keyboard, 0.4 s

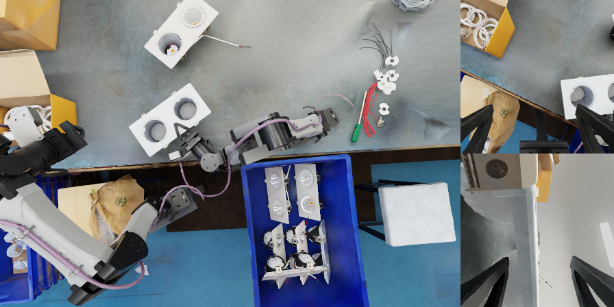R -201 752 139, -68 -1 73, 1 -100 0, 65. L -446 545 72, -22 88 42, 87 -2 49, 90. Camera 1179, -4 100 7, 100 4 0

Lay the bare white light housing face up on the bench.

R> d27 r7 s26
